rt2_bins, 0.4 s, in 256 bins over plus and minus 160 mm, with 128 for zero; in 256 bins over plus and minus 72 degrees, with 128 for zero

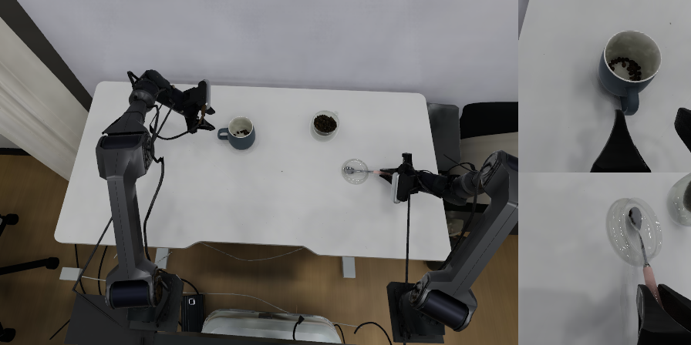R 389 -323 45, 47 57 -67, 80 5 60, 10. L 505 221 136, 4 -60 -80, -100 -8 1, 50. Camera -24 51 1011, 38 2 -92, 4 -100 0

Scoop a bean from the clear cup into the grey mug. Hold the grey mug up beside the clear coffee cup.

0 128 128 129 129 128 128 255 128 128 128 128 128 128 127
